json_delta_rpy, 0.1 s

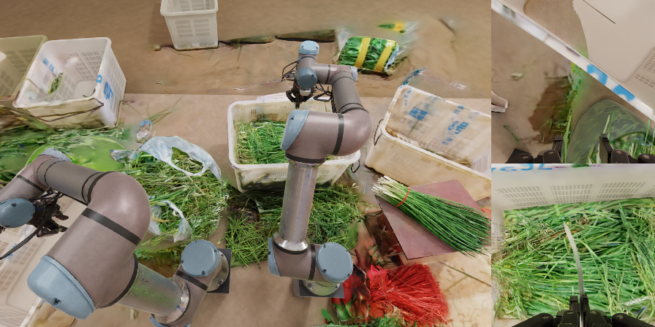R 758 -163 527, 0 0 -100, -5 100 0, 5. L 109 721 569, 6 -17 -98, 94 35 0, 40. Camera -174 49 1438, 54 3 -84, 3 -100 -1

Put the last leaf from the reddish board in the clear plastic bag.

{"right": {"position": {"x": -4.6, "y": 19.1, "z": 4.0}, "rotation": {"roll": 0.0, "pitch": 0.0, "yaw": 2.2}, "grip": 0.00}, "left": {"grip": 0.46}}
